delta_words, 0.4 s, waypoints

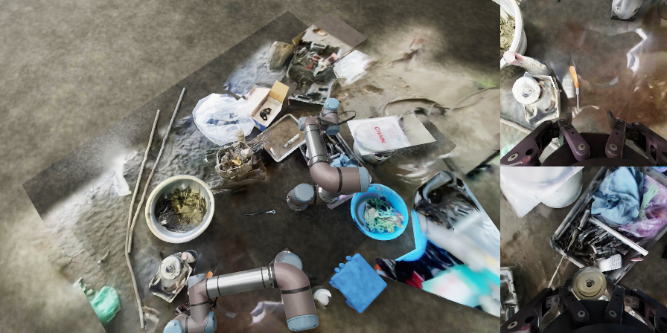R 452 1487 794, 0 100 1, -44 1 -90, 73. L -289 1410 -268, 0 100 0, 73 0 -68, 75. Camera 1683, 0 94 34, 100 0 0

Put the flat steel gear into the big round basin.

R left 151 up 19 near 168 tipaway 0 close 10 L right 0 tipaway 0 open 1
